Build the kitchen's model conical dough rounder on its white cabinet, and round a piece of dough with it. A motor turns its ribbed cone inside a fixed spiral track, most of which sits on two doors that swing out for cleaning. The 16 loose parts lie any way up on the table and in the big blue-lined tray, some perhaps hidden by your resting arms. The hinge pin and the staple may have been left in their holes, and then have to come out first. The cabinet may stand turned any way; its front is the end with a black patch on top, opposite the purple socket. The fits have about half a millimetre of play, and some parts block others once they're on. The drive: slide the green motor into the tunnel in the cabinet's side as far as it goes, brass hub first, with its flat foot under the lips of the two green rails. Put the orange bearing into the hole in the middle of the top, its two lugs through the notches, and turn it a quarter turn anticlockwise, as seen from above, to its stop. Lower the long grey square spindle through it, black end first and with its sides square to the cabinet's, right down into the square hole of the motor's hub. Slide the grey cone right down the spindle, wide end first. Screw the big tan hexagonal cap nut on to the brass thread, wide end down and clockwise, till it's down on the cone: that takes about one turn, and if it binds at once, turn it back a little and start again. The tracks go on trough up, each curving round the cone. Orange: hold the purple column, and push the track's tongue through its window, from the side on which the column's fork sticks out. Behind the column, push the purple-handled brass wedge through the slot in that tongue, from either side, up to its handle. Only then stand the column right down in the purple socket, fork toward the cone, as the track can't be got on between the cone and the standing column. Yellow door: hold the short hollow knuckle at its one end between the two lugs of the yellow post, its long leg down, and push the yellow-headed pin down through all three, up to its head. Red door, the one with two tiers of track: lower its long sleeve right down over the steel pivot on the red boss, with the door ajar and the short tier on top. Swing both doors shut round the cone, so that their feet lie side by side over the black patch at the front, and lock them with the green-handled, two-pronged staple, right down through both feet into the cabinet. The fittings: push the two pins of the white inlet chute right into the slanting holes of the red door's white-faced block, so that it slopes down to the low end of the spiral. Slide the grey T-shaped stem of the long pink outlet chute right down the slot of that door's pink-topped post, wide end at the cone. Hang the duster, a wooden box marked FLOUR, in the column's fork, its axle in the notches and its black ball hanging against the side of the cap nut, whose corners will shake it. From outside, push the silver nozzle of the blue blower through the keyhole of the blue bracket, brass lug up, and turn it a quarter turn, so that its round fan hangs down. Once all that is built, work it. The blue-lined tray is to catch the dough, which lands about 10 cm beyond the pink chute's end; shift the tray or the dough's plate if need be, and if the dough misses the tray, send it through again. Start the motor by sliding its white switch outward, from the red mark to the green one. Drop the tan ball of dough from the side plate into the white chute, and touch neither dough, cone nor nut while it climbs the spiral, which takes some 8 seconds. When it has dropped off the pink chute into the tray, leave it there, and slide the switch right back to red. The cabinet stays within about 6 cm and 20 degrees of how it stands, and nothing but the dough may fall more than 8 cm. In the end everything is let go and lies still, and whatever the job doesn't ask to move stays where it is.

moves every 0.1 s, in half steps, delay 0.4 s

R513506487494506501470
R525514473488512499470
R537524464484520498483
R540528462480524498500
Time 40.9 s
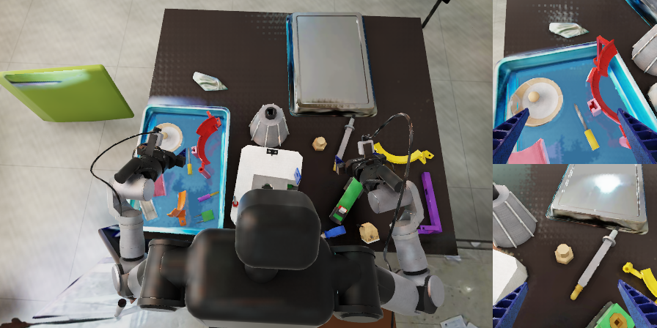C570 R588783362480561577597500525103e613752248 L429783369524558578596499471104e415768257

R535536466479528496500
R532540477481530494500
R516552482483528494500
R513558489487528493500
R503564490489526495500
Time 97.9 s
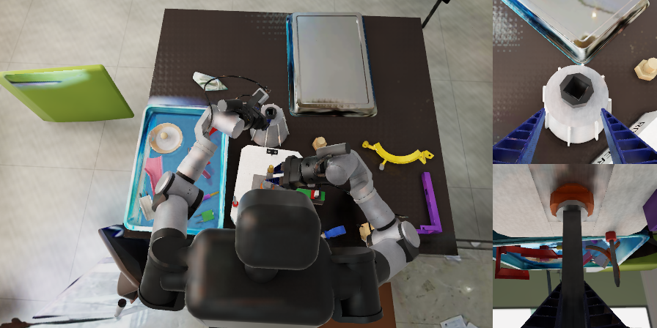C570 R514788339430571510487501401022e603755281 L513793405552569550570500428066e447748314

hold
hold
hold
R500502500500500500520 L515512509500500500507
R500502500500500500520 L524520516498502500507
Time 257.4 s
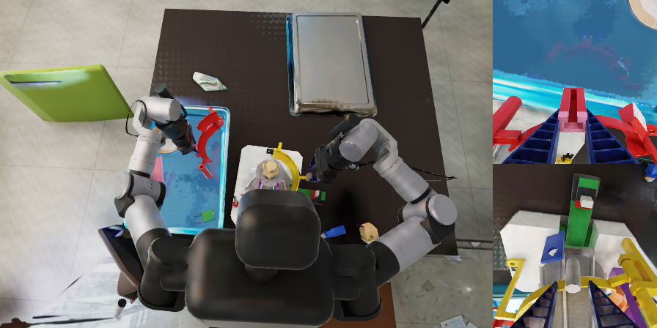C570 R551781339475597497503498400037e615723293 L448800370522597491484512598028e420737312

R502490502e506480499 L521442470488506503490
R504490502 L521444470489506507490
R502490500 L521446472489506509490
R502490502 L530448475491510511490
R500490502 L534450478493510515490
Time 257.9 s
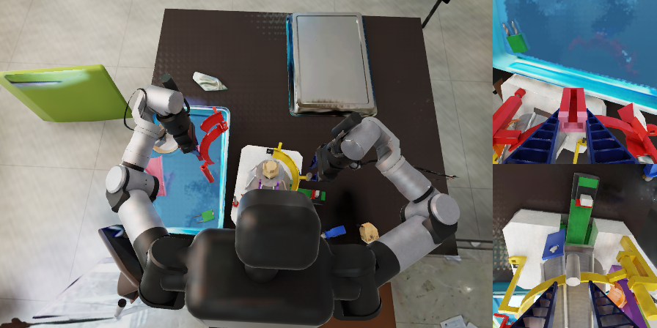C570 R551779339474597498503498400037e615720293 L453784361521596479486524596028e418727315

R500490502 L542454482498512516490
R502490502 L549458485502512518490
R502488502 L557470486508516517490
R502490502 L559482488514518515490
R500492502 L537492492509510509490e521466506
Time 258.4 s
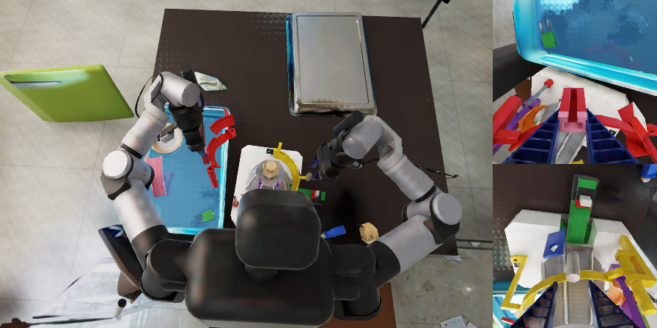C570 R552777339475597497503498400037e616719293 L461771353510595470490531594028e421712319

R500494502 L531504493512510503490e502466498
R502492502e504484498 L526510495519510504490
R502492502e504484498 L531512489516510502490
R502492502 L523510492514508499490
R500492500 L517512494512506497490e487476493
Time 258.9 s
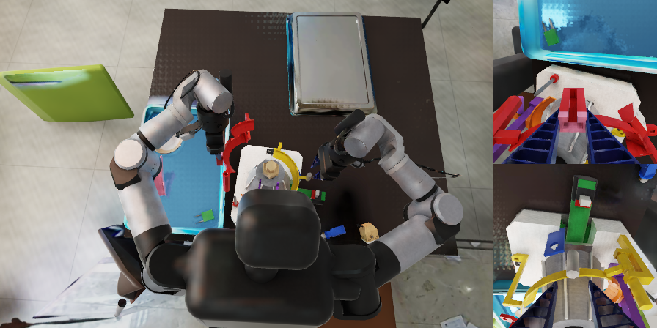C570 R552775339475597498503498400037e616718293 L474766350496597476497524597028e428703322

R502494500 L508508497508502497490e493472493
R500494502 L504504498508502499490
R500494502 L510506497508504497490
R500492502 L510508497508504497490
R500494500 L504506498
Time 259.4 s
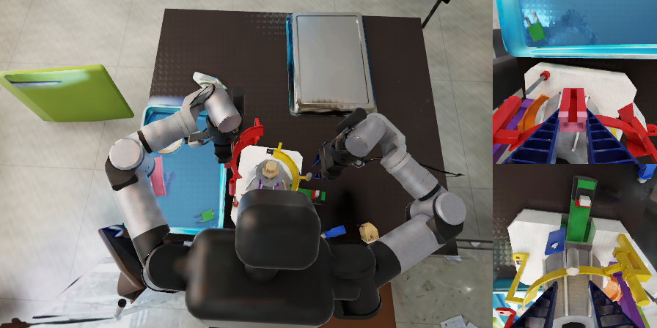C570 R553774339475597498503498400037e616715293 L480769348496599488503512599028e427700321

R500494500 L506504497506502497490
R500494500 L508506499510502495490e487488493
R500494502 L508508497510502495490e485490491
R500494502e504486498 L506506497508502495490
R500494502e504486498 L504504500
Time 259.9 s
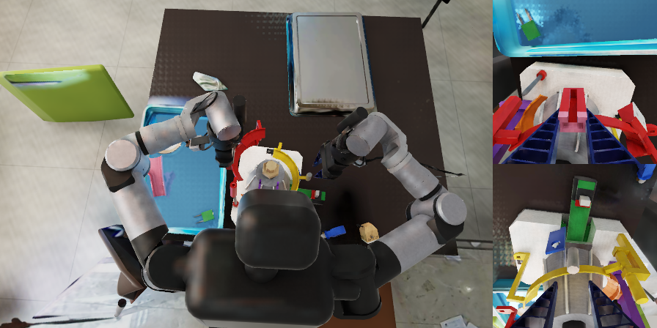C570 R553773340475597498503498400037e616715293 L481770347497600494506506600028e424698320

hold
hold
hold
hold
hold
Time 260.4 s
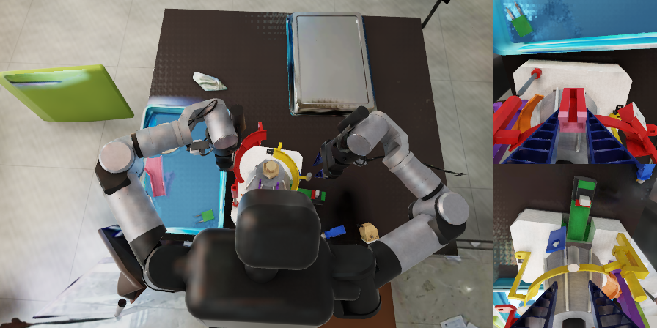C570 R553772340475597498503498400037e617713293 L482772346500600499507501600028e421697318

L500502500
L498506498
L496508498
L496510498
L498508498
L498508498
L498510500
L498510500
L500510498
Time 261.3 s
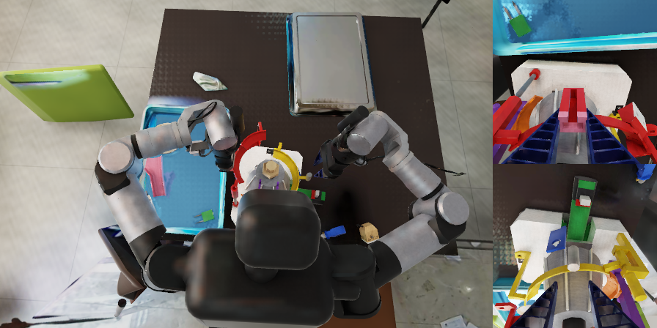C570 R553772340475597498503499400037e617713293 L482773346501600500507500600028e420698318

L502510498
L502510498
L500510498
L500512498
L500514498
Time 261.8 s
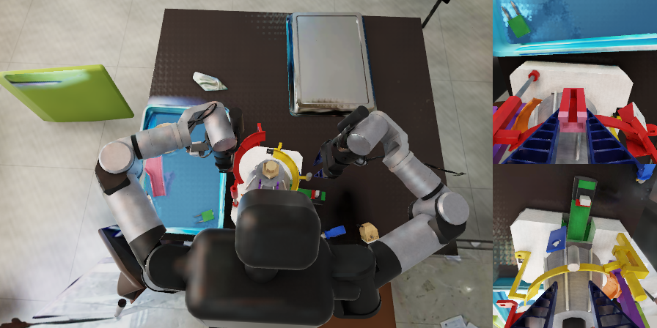C570 R553772340475597498503499400037e617713293 L482775346501600500507500600028e420699318

L500508500
hold
hold
hold
hold
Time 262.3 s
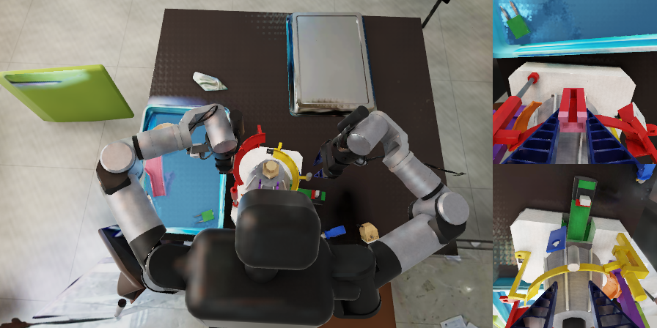C570 R553772340475597498503499400037e617713293 L482778346501600500507500600028e420700318

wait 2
L500520500
L500538500
L500548500
L500546500
L500546500
L500544500
L500528500
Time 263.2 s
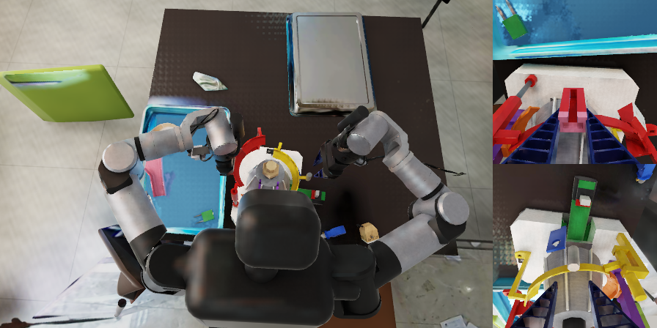C570 R553772340475597498503499400037e617713293 L482783346501600500507500600028e420702319

L500522500
L500524500
L500524500
L500520500
L500512500e500516500
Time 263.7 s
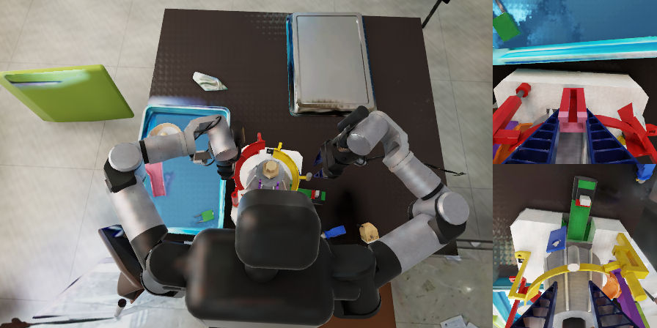C570 R553772340475597498503499400037e617713293 L482793346501600500507500600028e421707319

L500510500e500516500
L500510500
L500510500
L500510500
L500510500
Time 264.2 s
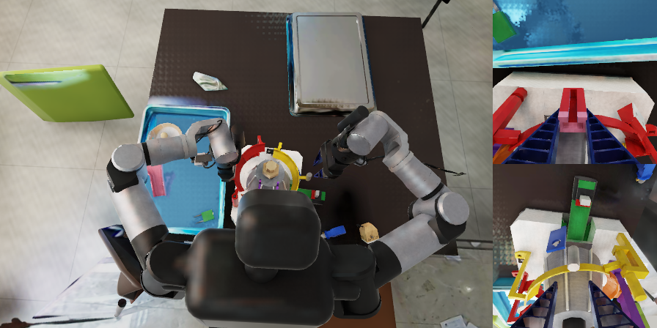C570 R553772340475597498503499400037e617713293 L482798346501600500507500600028e421711320

L500508500
L500506500
L500506500
L500506500
L500506500
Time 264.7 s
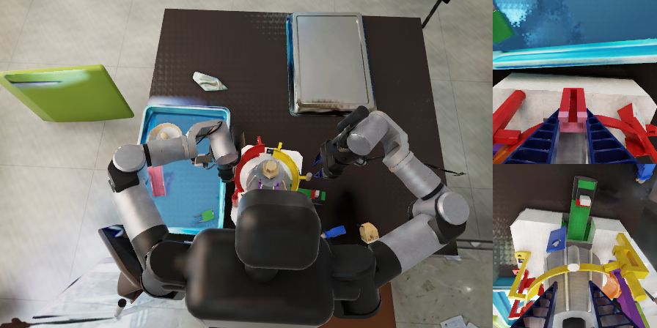C570 R553772340475597498503499400037e617713293 L482800346501600500507500600028e422712320

L500506500
L500506500
L500506500
L500506500
L500506500
L500502500500500500508
L502500500
L508500501500508500500
L512500501500514500500
L512500501500514500500
L508502501500510500500
L506502499500508500500
L506500499500508500500
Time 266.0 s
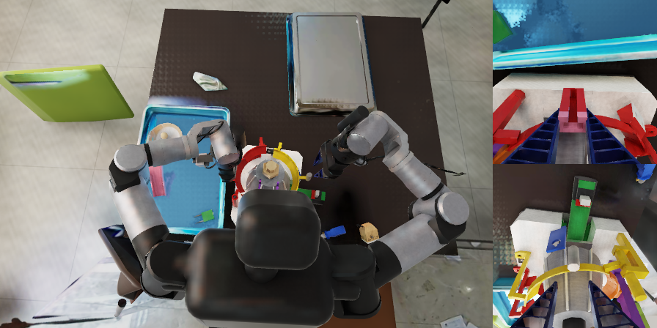C570 R553772340475597498503499400037e617713293 L483800346501600500510500600028e422712320

L506500499500506500500
L504500500498504502500
L504500500498504502500
L502500500500504500500
L504500500500504498500
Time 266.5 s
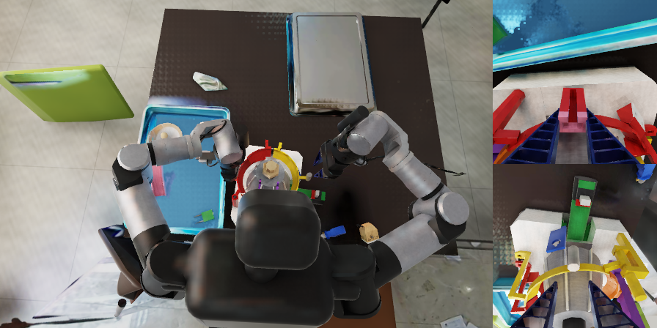C570 R553772340475597498503499400037e617713293 L485800346501600500520500598029e424713321

L506500499500504500500
L504500500
L504500500
L504500500
L504500500
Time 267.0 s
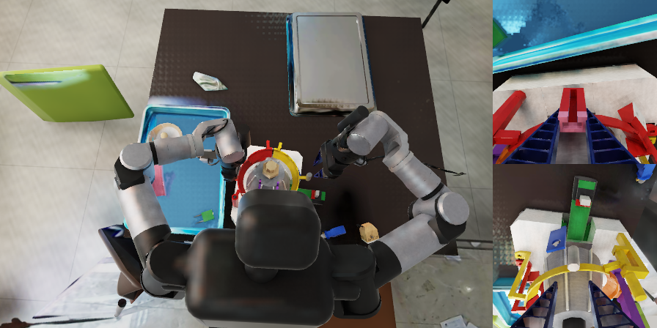C570 R553772340475597498503499400037e617713293 L486800346500600499524501597028e426713321

L504500500
L504500500
L504500500
L504500500
L504500500500502498520
L504500500500502498520
L500500498500500500511
L498502498
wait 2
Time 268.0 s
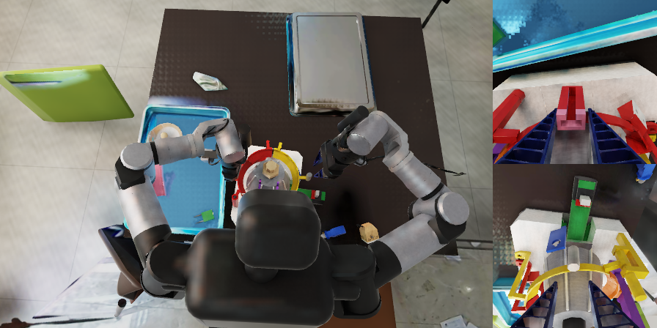C570 R553772340475597498503499400037e617713293 L486800347501600500525500597041e426713321

hold
R506502497500500500462 L498488498
R512502495500500500463 L498476498
R515510492500500500477 L502458500
R513516493 L500448498
R511522493 L489454493502496498500
R508522495 L479464488502494496500
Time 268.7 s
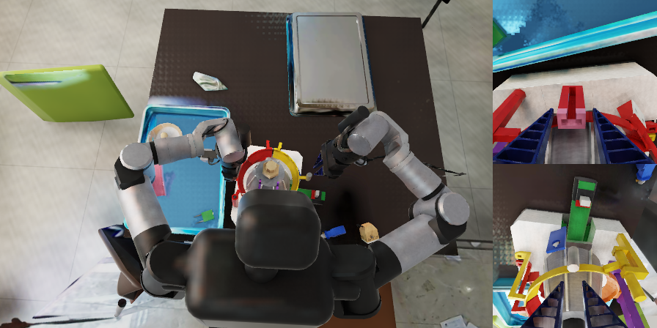C570 R554772339475597498503499400013e617713293 L486798347501600500525500597047e425712321

R508522495 L465490473499488494500
R507524493 L458514462497482492500
R505518493 L455530454496482496500
R502512496 L459534454496480496500
R502510498 L463536452496478498500e457522468
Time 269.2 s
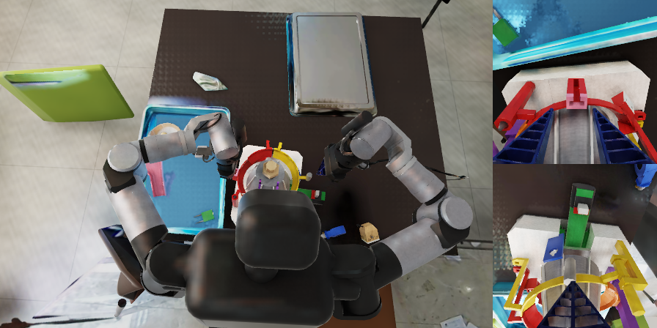C570 R557776338474597498503499400000e619714290 L483788345503600501520499598047e420707319

R502510498 L463536452496478500500e463522470
R502510496 L469536449496478502500
R500508498 L469538451496478504500
R502510498 L469540451496480502500
R502510498 L467542453496480504500
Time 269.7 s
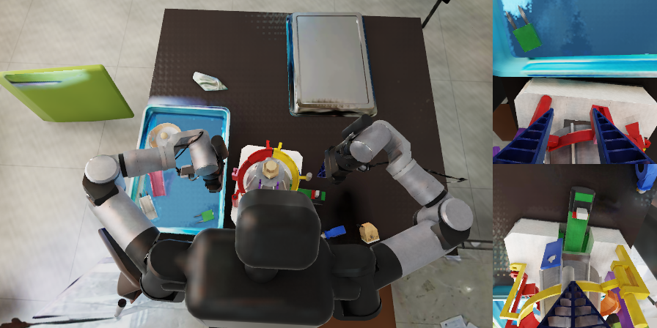C570 R558779338475597498503499400000e619715289 L472796335506600499500501600047e407709310

R502510496 L467544453498482504500
R500510498 L469546457498484504500
R500510498 L472544459498486504500
R500510496 L476540464498488504500
R500510496 L483530472498492502500
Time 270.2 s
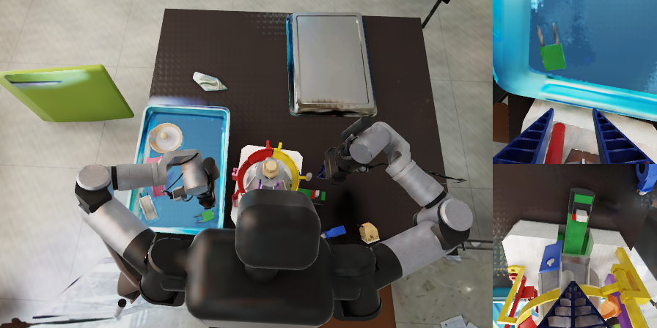C570 R558781337475597498503499400000e620715288 L464805324504600499481502598047e401712305

R500510496 L490520481e490518485
R500508498 L492516485500496500500e493518487
R500508498 L492514485500494502500
R500510498 L492514485
R500510498 L492516485500498502500
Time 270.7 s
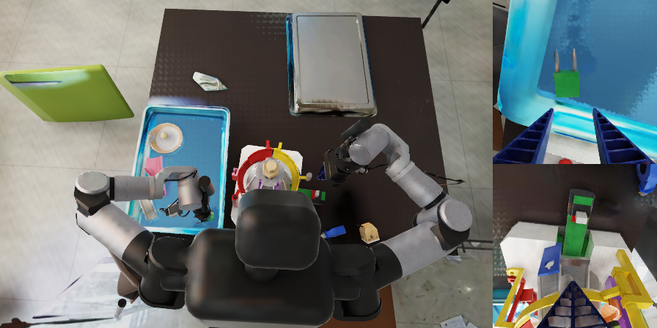C570 R558783337475597498503499400000e620716288 L458816316501600499469501595047e397717300

R492508501 L497510488
R486504503 L501502492
R484500506
R492500505
R492502503
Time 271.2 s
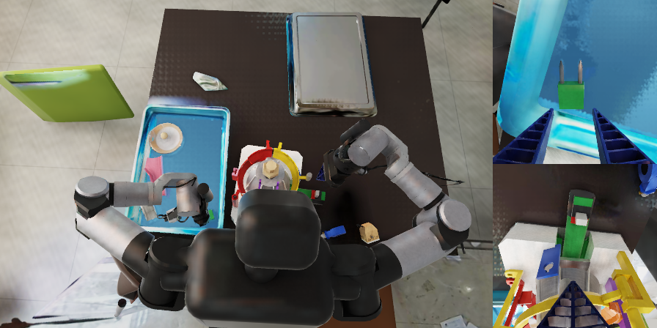C570 R558785337475597498503499400000e620717288 L456819313500600501466499594047e396719298

R492502503
R494500503
R496500502
R494500503
R494502503
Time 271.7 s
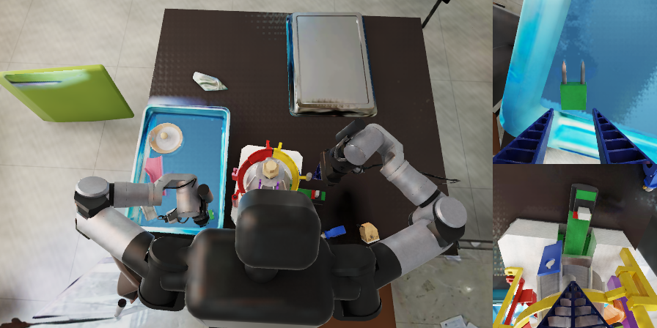C570 R555785338475597498503499400000e618718290 L456820312500600500466500594047e396720298

R494502503
hold
hold
hold
hold
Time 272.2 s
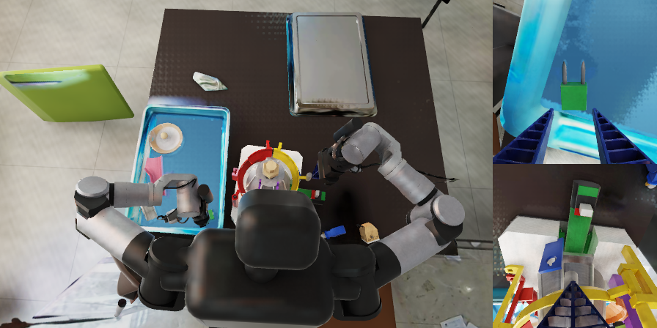C570 R553785339475597498503499400000e617718291 L456819312500600500466500594047e396720298

R502494498 L506488503500502500500
R504488498 L513476505500506502500
R506478497 L517482508502506502500
R508472497 L519492508
R510470499 L515502507
R508474499 L511508507498498500500
R506478499 L505510508
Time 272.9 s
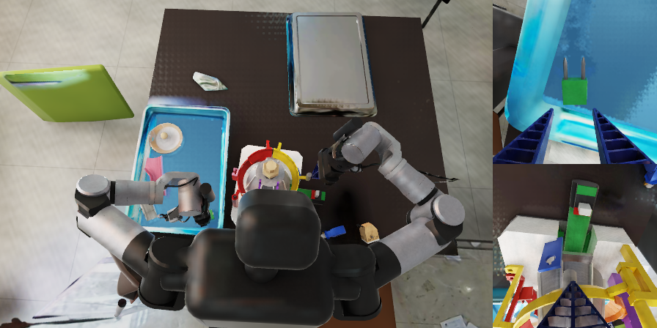C570 R553784338475597497503498400000e617718291 L457817313499600500468500595047e397719300

R504488500 L503504506
R504490500 L500504504500498502500
R504488498 L500506504
R504486500 L500508504
R504488500 L500508504
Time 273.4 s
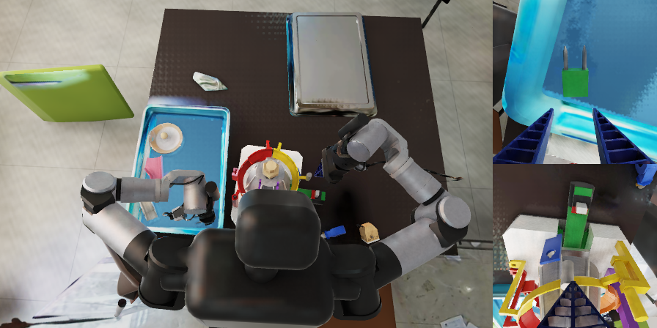C570 R555778338475597498503498400000e618715290 L461818314499600499468501595047e400721302

R504488500 L500508502500498500500
R504486500 L500508502
R502490500 L500506502
hold
hold
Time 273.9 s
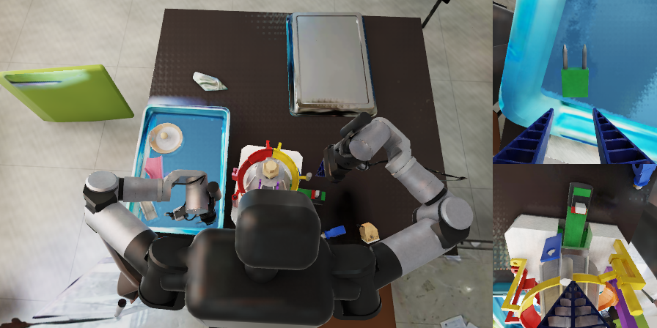C570 R556775337475597498503498400000e619713290 L461819314498600499467500594047e401722303

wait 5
L494486499
L488474497
L486478497498500500500
L483488496
L486500497
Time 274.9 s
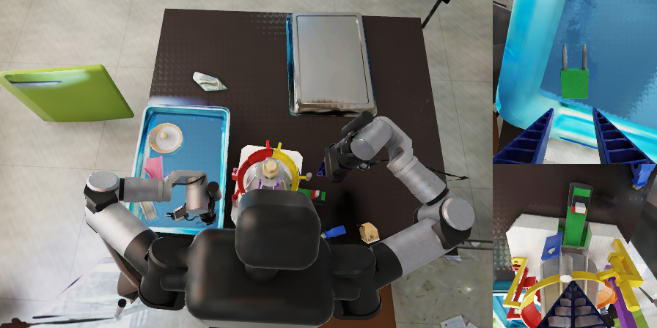C570 R556774337475597498503499400000e619713290 L461819314498600499466501594047e401723303

L491506495
L491508495
L492508499
L494510499500502502500
L494510499
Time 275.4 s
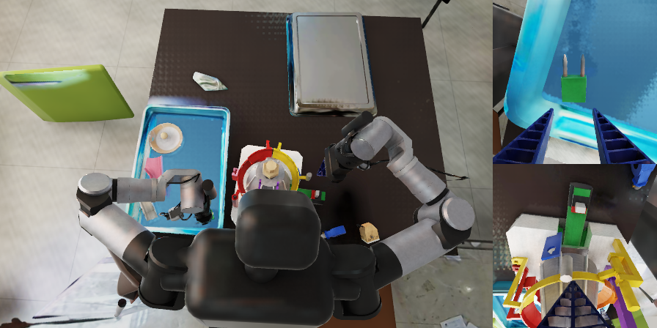C570 R556774337475597498503499400000e619713290 L458817313498600498466501594047e398719301

L496508496
L498504500
hold
hold
hold
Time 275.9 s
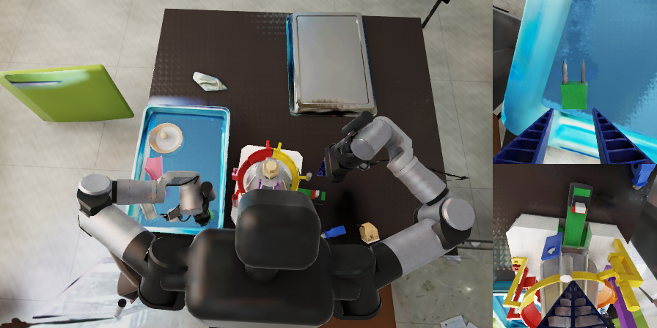C570 R556774337475597498503499400000e619713290 L456819313497600498467501594047e398720300

L500508500
L500518500
L498526498
L498530498498500500500
L498530496
L498524498
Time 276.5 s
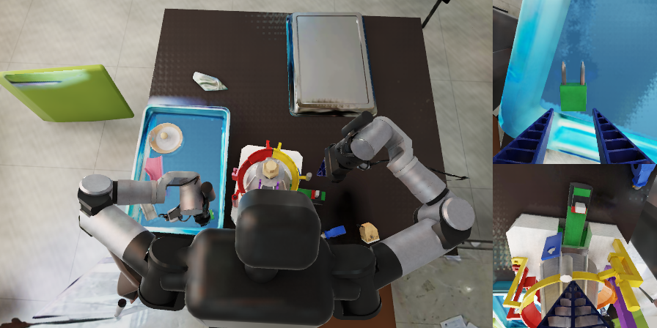C570 R556774337475597498503499400000e619713290 L456820313497600498467501594047e398721300

L498520498
L498516500
L498514498
L500508498
L500508498
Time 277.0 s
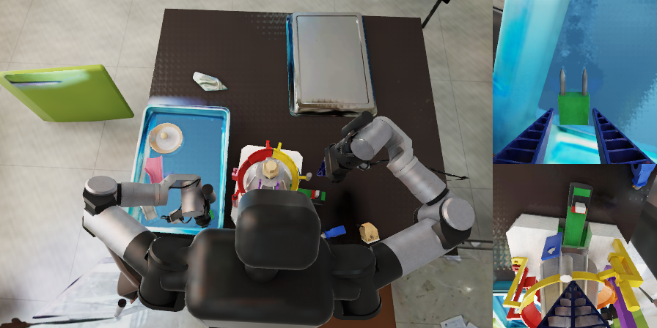C570 R556774337475597498503499400000e619713290 L456827312497600497467502594047e399725300

L500510500
L498512500
L498510500
L498506498500500500460
L500502498500500500460
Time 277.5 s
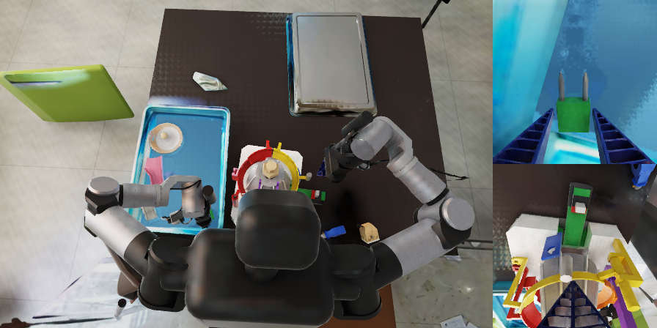C570 R556774337475597498503499400000e619713290 L456830312497600497467502594047e399727300

L500500500500500500463
L500500500500500500463
L500500500500500500463
hold
hold
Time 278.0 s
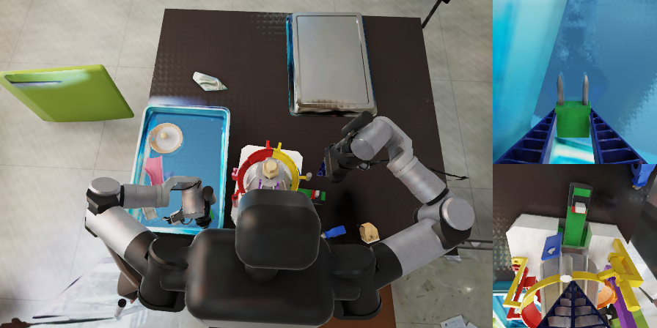C570 R556774337475597498503499400000e619713290 L456832312497600497467502594038e400728300

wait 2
R496500504494506501526 L500488500
R491498509490512501526 L500476500
R480494518486518503518 L500458502
R474490523486522503500 L500448500
R471486527488522503500 L509442513504496496490
R466482526488522503500 L517440524507492491490
R462482526488522501500 L521440532511490487490
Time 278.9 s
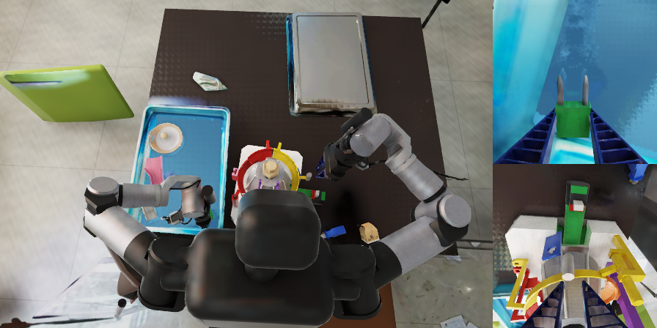C570 R555773338474596494497493400023e617713292 L455828312497600497467502594038e399726300

R462482526490522501500 L523442532511490485490e482474480
R462482524492522503500 L523444532509490485490e484478482
R462484522492524503500e482486520 L523446530507490485490
R460484518492524505500e484484518 L525446532509490485490
R462484518492524505500 L528446533508488483490
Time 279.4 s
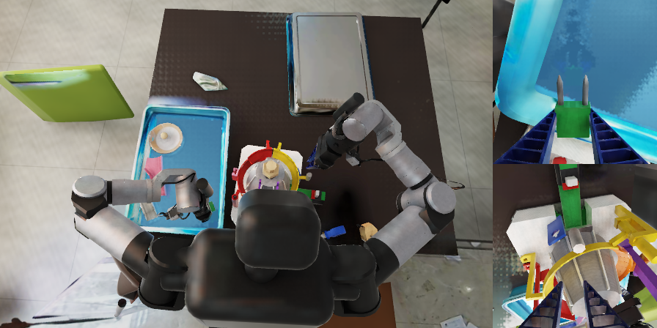C570 R547769345470595489476482405025e610714301 L459814317504600502461500592038e395717298

R461484516492524505500 L530448533506488481490
R459482516492524505500 L530448537506490481490
R459482514492522505500 L532450537506488481490
R459484512492522505500 L532452539506488481490
R461484510493524507500 L534454537504488479490
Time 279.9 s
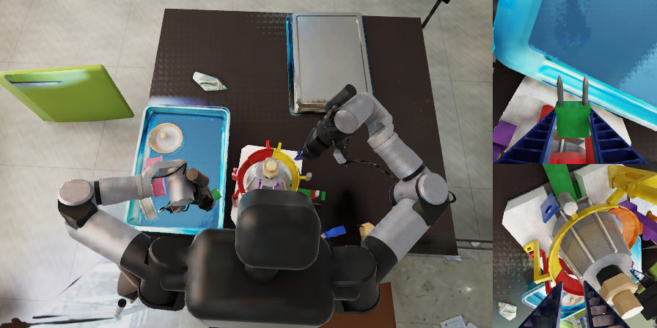C570 R537765350464593490456474414025e606712305 L465800325519598510452501587038e392711294

R463484508491522507500 L536454539502488478490
R462484506491522509500 L538456538502488478490
R461482508491522509500 L538456538502488478490e500510500
R462484506489520509500 L540458536500486476490e500516502
R463484508489520509500 L542460534500486476490
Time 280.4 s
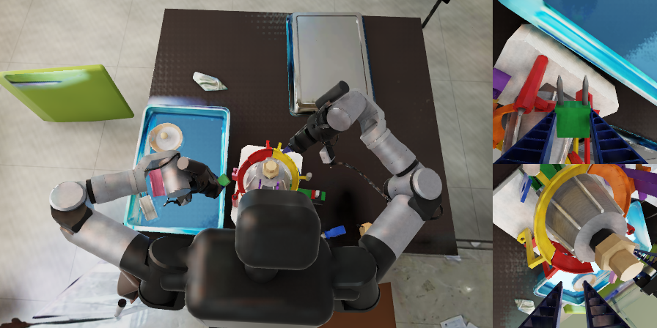C570 R527760353457590492440465428025e602712308 L475788334535592516443508582038e391707292

R470488505491518509500 L544462534499486474490
R476492504493512507500 L543464532499486474490
R488498501494506505500 L524480520498492484490
R490498501496506504500 L522484516499494486490
R490498503494508503500 L526482519498490484490
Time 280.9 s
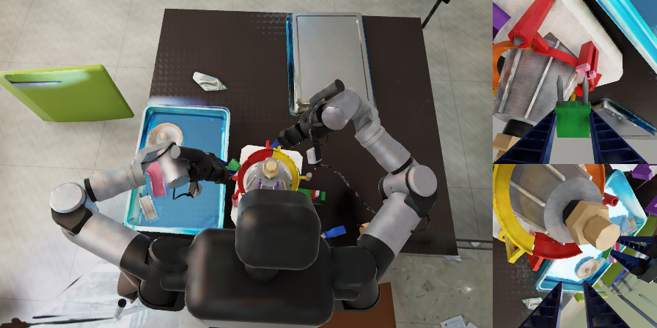C570 R517756355448585493431453445025e600712310 L486777344552582522437520575038e391709293

R492498501494506503500 L522482516498492484490
R488496501494506505500 L515488512499494488490
R484496504493508507500 L513490513499494490490
R484498504491510507500 L513490513499494490490
R488500503490508505500 L511494511499494492490
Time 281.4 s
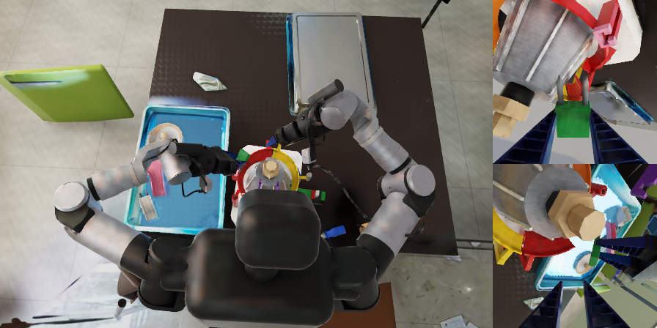C570 R514755355445583492429448453025e599713311 L493771349563573526435532569038e392711294

R490500501492506505500 L509496509499496494490
R494500501496504502500 L504496504
R494502503496504502500 L505496506500498496490
R492502503492506505500 L507496507499498494490
R490502503491508507500 L507498507499496492490
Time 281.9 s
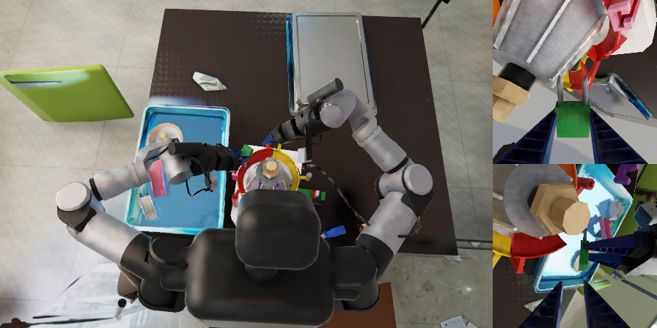C570 R511754356440580490429442461025e598714311 L497769352568567528435538565038e393713294

R492502503490508505500 L505498508499496494490
R496502500494504503500 L502498504
hold
hold
hold
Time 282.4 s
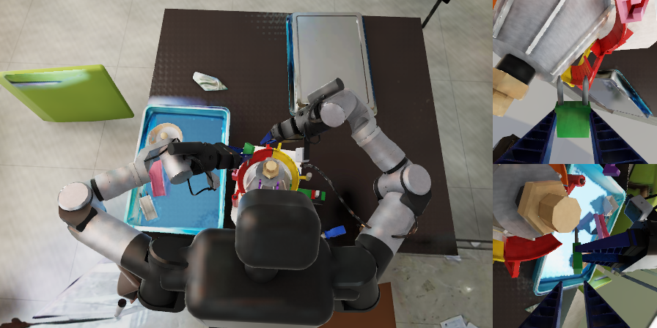C570 R509754356437577489429437468025e597715311 L498768354571564530435542563038e393715295

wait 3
R490506501502498500500
R482514500502496498500
R476522498504496496500
R472522501504496496500
R482512498
R488512499
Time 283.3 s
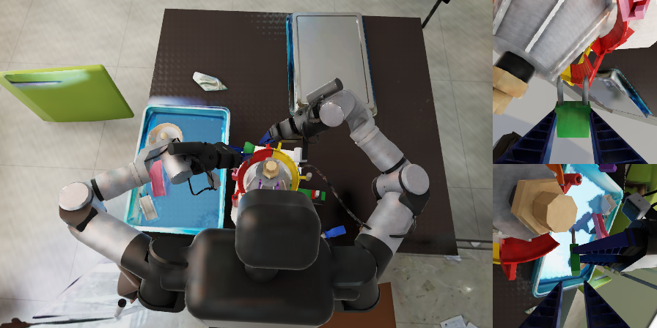C570 R508755356436576488429436469025e596716312 L499768354571564530435542563038e393715295

R488516499
R488518497
R492516497
R492514497
R494512497
